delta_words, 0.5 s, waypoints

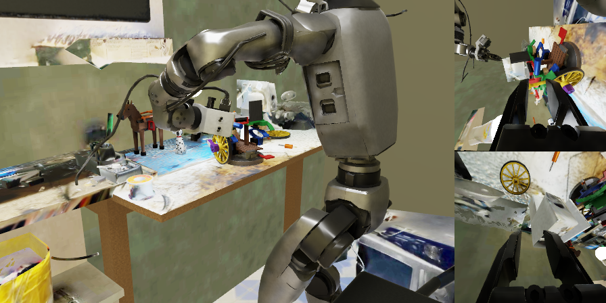R 153 89 1118, -35 94 5, -29 -5 -96, 30. L -10 181 830, 59 26 76, -19 97 -17, 23. Camera 302, 0 29 96, 100 0 0

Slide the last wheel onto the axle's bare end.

R right 17 down 155 away 27 tipaway 4 ccw 6 tipleft 3 open 1 L right 0 open 1
